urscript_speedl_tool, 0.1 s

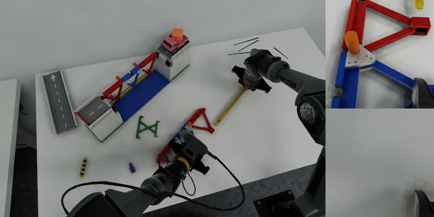R 325 716 438, 22 94 24, 76 -1 -65, 17. L 116 719 199, 51 62 59, 76 0 -65, 20. Camera 740, 0 90 43, 100 0 0

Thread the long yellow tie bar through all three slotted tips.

speedl(in_tool([-0.011, 0.007, 0.022, 0.00, 0.00, 0.00]), a=5) # right
rq_move(247) # right
speedl(in_tool([0.000, 0.000, 0.000, 0.00, 0.00, 0.00]), a=5) # left
rq_move(234) # left
